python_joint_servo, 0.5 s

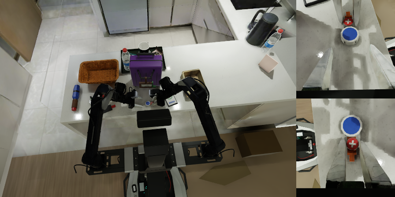R joints 28 137 -74 3 30 -52, 359 -33 21, 5 62 -78, 100 -8 0, 21. L joints -21 142 -70 -9 -55 62, 364 51 36, -7 -87 -49, -100 8 0, 58. Camera -141 27 1065, 46 -3 -89, -10 -100 -2
right.servo_j([0.491, 2.399, -1.300, 0.047, 0.523, -0.910])
right.gripper.move(0.021)
left.servo_j([-0.360, 2.477, -1.224, -0.153, -0.966, 1.082])
left.gripper.move(0.058)

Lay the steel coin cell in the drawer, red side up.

right.servo_j([0.487, 2.412, -1.291, 0.024, 0.524, -0.911])
right.gripper.move(0.018)
left.gripper.move(0.059)
